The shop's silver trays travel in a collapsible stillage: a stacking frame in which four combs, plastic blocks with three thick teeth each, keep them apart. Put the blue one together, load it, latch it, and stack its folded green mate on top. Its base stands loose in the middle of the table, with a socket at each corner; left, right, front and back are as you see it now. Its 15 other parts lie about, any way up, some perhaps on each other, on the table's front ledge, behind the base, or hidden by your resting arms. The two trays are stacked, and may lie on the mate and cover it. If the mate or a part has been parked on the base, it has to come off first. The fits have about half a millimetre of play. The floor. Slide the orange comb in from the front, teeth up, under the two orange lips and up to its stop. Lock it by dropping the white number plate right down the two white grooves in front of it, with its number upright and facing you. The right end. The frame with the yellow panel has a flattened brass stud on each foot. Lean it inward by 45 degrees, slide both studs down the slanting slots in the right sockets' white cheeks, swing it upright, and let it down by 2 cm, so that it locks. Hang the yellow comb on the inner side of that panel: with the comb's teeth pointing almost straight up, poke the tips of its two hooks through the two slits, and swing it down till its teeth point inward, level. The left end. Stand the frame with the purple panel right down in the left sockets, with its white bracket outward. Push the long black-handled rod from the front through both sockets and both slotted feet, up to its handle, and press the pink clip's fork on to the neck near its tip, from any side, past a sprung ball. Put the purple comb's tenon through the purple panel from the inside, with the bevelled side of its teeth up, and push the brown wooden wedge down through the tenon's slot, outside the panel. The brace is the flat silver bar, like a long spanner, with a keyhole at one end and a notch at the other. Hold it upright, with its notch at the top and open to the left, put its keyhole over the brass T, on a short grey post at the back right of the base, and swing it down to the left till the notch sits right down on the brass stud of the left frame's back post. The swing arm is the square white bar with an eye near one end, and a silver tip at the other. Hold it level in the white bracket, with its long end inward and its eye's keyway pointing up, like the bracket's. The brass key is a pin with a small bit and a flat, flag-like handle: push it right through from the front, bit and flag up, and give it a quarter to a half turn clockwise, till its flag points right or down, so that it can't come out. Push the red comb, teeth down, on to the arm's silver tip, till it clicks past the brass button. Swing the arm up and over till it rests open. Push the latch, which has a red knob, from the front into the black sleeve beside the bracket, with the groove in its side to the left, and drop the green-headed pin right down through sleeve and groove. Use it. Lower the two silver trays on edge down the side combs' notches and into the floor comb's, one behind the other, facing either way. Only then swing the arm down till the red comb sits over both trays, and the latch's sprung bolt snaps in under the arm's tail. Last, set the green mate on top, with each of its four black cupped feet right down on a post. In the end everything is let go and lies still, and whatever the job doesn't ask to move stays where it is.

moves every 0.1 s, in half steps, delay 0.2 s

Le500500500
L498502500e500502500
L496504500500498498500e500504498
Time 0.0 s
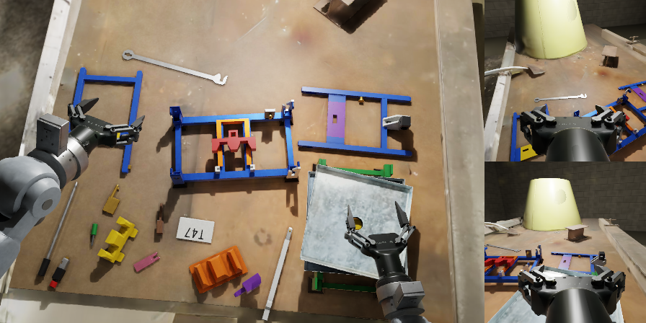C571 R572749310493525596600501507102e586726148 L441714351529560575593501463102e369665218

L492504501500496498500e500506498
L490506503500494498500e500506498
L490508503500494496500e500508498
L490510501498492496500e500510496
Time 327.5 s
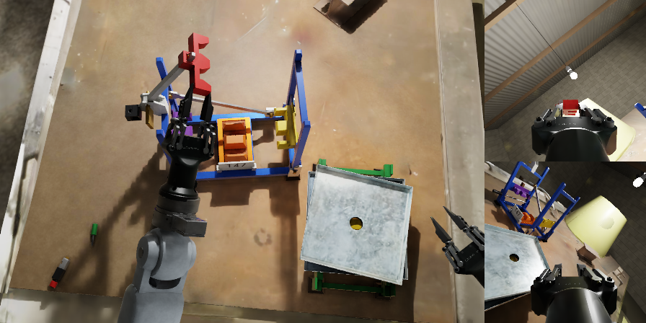C571 R602734299459530586557435550031e644623212 L482679344521460589584553504032e442745196

L453472497502500464490
L451478496502500462490
L441478497504498461490e491500505
L441484497504500461490e473496507
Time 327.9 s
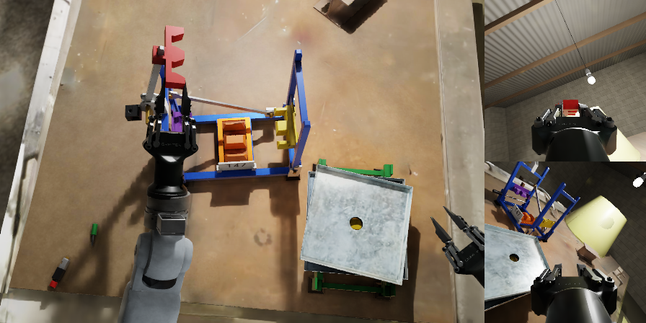C571 R602734299459530586557435550031e644623212 L472672343508455589596526505032e442746196

L447488498502500464490
L443492496502500464490
L445496496502500464490e482498504
L466500498501498478490e453494509
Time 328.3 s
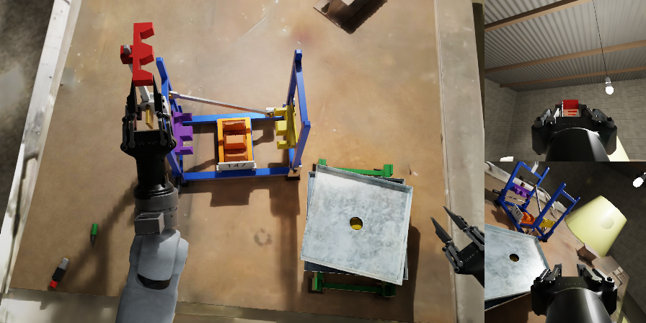C571 R602734299459530586557435550031e644623212 L459669343494453588600497506032e442746197

L480500498500500486490
L476504499502502482490
L471504497502500482490e476496503
L478506501500500484490e464492506
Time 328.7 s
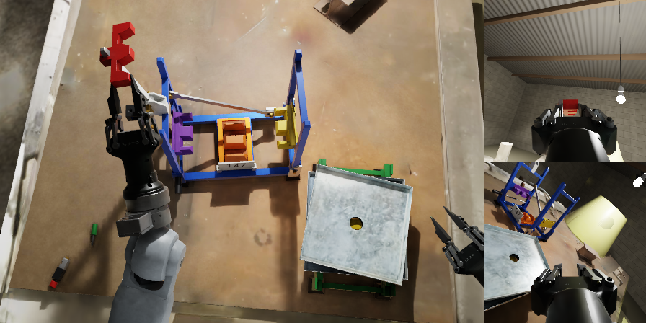C571 R602734299459530586557435550031e644623212 L452669342486454587598481506032e439745197

L492502501499502492490
L494500499501502494490
L490502499501500492490
L488506499499500492490e478494505
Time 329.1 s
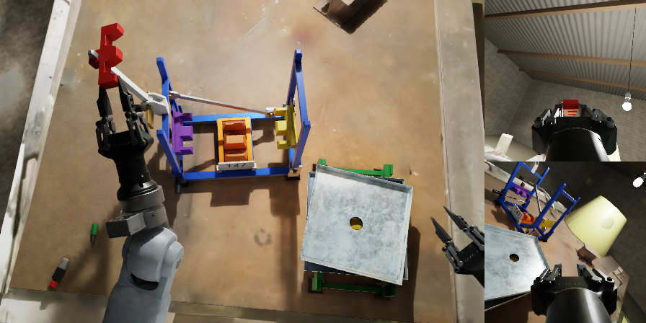C571 R602734299459530586557435550031e644623212 L447669342480455587595470506032e435744198

L488506499499500490490e472494505
L492502499501500492490
hold
hold
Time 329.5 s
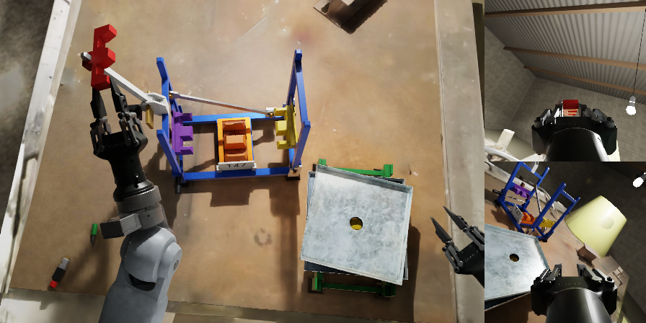C571 R602734299459530586557435550031e644623212 L443670342477456587593463506032e432744198

hold
hold
L500502502500502500520
L502502502500502500520
L500500500500500500518
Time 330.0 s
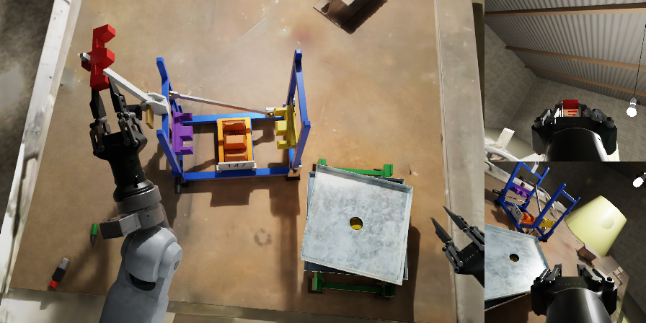C571 R602734299459530586557435550031e644623212 L443670342476456587592462506032e433744198

L500502500500500500506
hold
hold
hold
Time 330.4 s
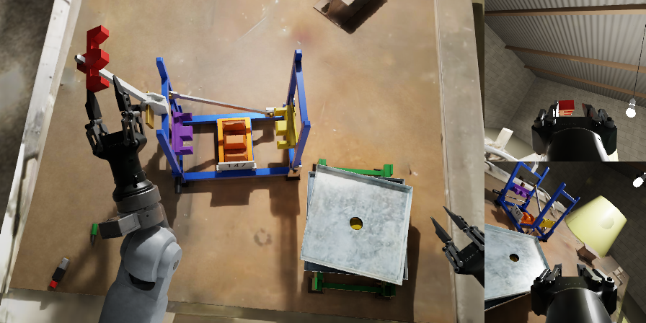C571 R602734299459530586557435550031e644623212 L443670342476456587592461505051e432744198

hold
L505510487
L509516475
L514520460
L514522450e483480444
L512518460e481480456
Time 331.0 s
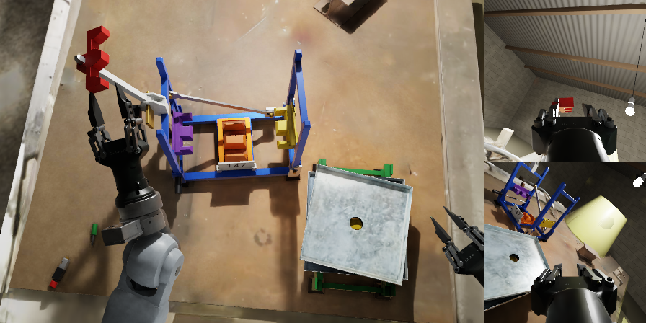C571 R602734299459530586557435550031e644623212 L444672338477456587592462506051e432743194

L511512473
L504504485
L502502496
hold
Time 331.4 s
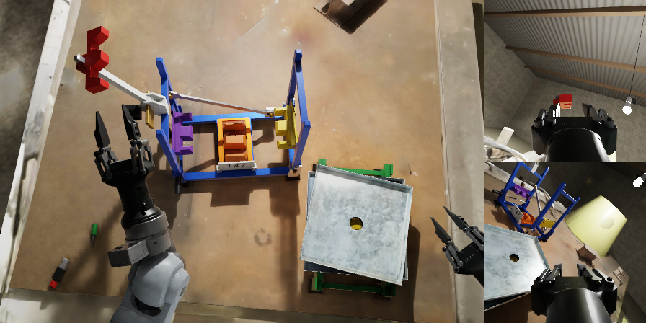C571 R602734299459530586557435550031e644623212 L446676331477456587592462505051e430740186

hold
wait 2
L491514489494502503488
L482530480489506505488
L465558462477510511492
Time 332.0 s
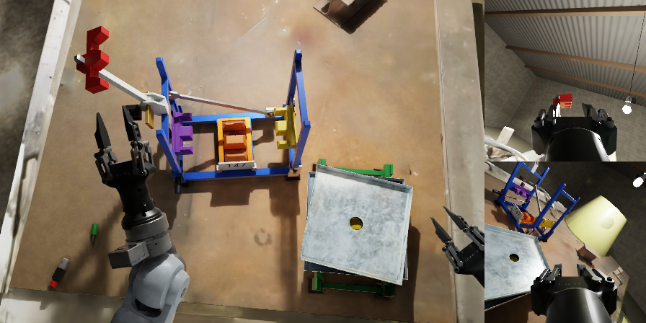C571 R602734299459530586557435550031e644623212 L446676331477457587592462505049e429738183

L452576449471514513500
L447584442468516516500
L445588440468516518500
L445590438468516518500
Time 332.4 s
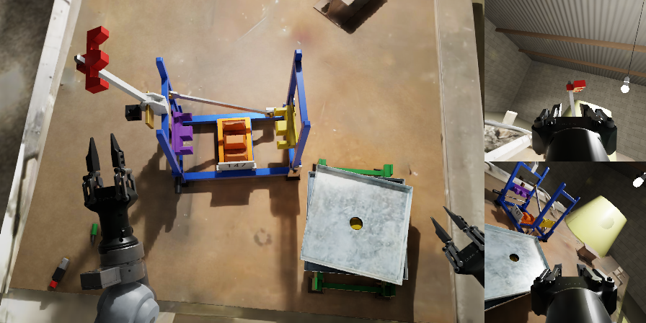C571 R602734299459530586557435550031e644623212 L438690323487472595595468503040e416721166

L443594440466516518500
L441596440464516518500
L439598441466514518500
L439600439466514518500
